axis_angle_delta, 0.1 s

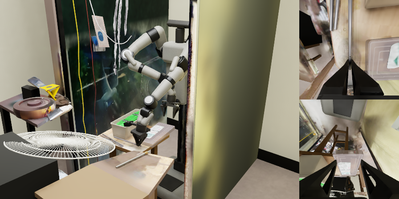R 187 79 73, 28 6 -96, -19 98 1, 65. L 531 136 28, 4 -16 -99, -100 -9 -3, 7. Camera 1645 1198 853, -71 -62 -34, -66 75 0

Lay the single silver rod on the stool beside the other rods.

right position: 0.0 0.0 0.0; rotation: 0.56 0.33 -0.76 0.1; gripper: 6.6
left position: 0.2 -0.3 -0.9; rotation: 0.05 -0.65 -0.76 1.1; gripper: 0.0
